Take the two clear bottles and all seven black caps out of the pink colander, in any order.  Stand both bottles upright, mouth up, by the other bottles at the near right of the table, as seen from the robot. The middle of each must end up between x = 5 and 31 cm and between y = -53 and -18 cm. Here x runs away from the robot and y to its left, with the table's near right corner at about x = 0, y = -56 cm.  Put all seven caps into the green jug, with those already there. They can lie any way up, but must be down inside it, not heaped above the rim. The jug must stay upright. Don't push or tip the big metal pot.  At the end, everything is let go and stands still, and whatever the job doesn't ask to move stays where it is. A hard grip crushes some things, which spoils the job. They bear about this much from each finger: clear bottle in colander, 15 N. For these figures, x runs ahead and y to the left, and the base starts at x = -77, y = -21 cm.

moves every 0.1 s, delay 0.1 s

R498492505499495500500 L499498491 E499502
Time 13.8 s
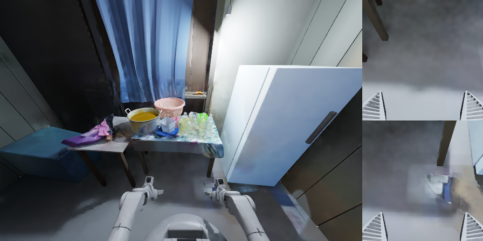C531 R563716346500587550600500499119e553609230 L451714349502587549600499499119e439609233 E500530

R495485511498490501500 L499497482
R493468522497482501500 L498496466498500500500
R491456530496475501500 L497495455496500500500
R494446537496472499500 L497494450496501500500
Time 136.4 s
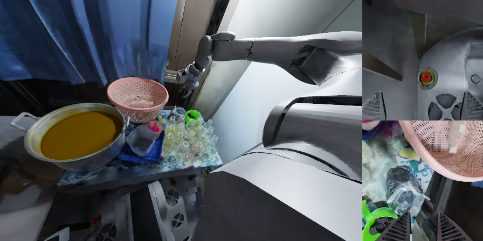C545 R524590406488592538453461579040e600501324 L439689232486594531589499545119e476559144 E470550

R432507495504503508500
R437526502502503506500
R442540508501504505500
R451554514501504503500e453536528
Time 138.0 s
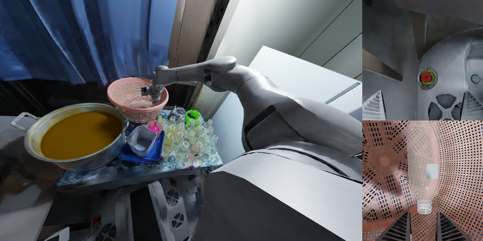C545 R474636427483585550471447580040e553532343 L439689232486594531589499545119e476559144 E470550

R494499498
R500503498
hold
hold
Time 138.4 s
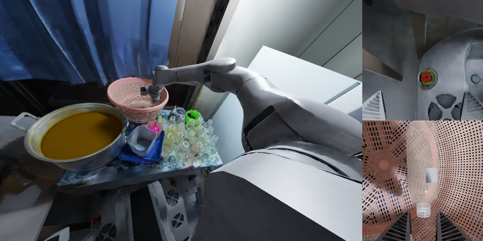C545 R472635427482585549471447580040e553533343 L439689232486594531589499545119e476559144 E470550

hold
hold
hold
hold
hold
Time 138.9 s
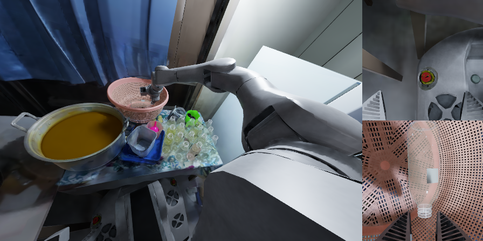C545 R472636427482585549471448580040e552534343 L439689232486594531589499545119e476559144 E470550

hold
R500505504
R501510508499499499500
R498519511498498499500
R496525514498498499500
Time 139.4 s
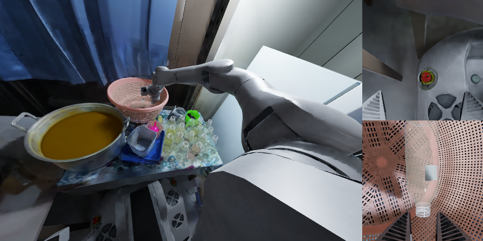C545 R473638430482585549471448580040e551535342 L439689232486594531589499545119e476559144 E470550

R496525510
R495520506
R496515504
R496511502
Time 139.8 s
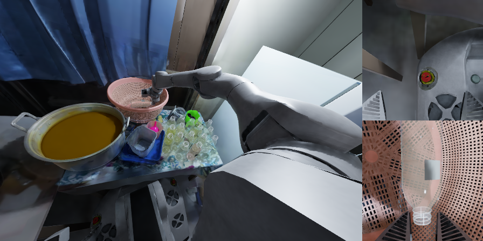C545 R472646434482586547470449581040e545542340 L439689232486594531589499545119e476559144 E470550

R496506500500499500495
R497502499500499500495
R498500499
hold
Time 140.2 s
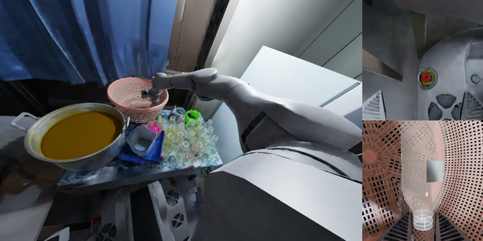C545 R471648435482586547469449581035e543544339 L439689232486594531589499545119e476559144 E470550

hold
hold
R499500499500500500495
R499500499500500500495
hold
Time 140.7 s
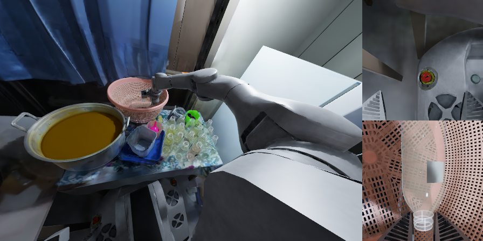C545 R471648435482586547469449581031e543544339 L439689232486594531589499545119e476559144 E470550

hold
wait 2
R500500500500500500495
R500500500500500500495
hold
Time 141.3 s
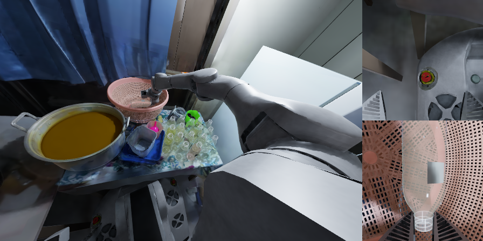C545 R471648435482586547469450581028e543544339 L439689232486594531589499545119e476559144 E470550

hold
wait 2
R501493498500500500495
R502486496500500500495
R505475494500501500495
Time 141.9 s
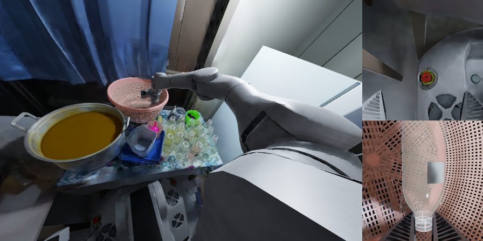C545 R471647433482587547468450580027e544542340 L439689232486594531589499545119e476559144 E470550

R506467492500501500508
R505470495
R505477497
R504488498e509496501
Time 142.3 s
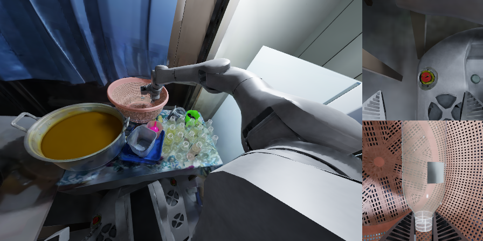C545 R472636430482587547468450580026e549535342 L439689232486594531589499545119e476559144 E470550

R502495500e505502500
R502501500
R502502499
hold
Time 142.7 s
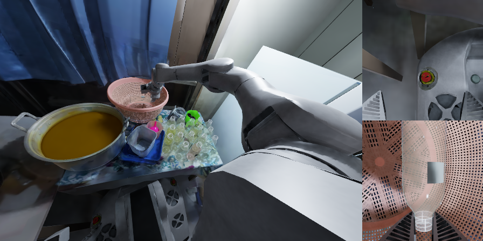C545 R472634430482586547469450581027e551534343 L439689232486594531589499545119e476559144 E470550

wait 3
R498491502503500503500
R496483503507501506500
R493463505515503511500
R490449504520505516500
